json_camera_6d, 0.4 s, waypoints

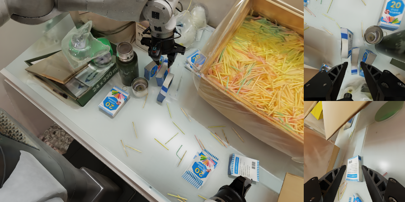R 279 250 655, 73 -15 66, -17 90 39, 43. L 43 -138 792, 4 49 87, -94 -29 20, 36. Camera 776, 0 -40 -92
{"right": {"position": [0.279, 0.250, 0.655], "rotation": [0.660, 0.399, -0.636, -0.168, 0.904, 0.393], "gripper": 0.043}, "left": {"position": [0.043, -0.138, 0.792], "rotation": [-0.352, 0.824, -0.444, -0.935, -0.291, 0.202], "gripper": 0.036}}

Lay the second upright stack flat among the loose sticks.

{"right": {"position": [0.279, 0.251, 0.655], "rotation": [0.660, 0.399, -0.636, -0.169, 0.904, 0.392], "gripper": 0.044}, "left": {"position": [0.048, -0.120, 0.833], "rotation": [-0.413, 0.801, -0.433, -0.910, -0.346, 0.228], "gripper": 0.036}}
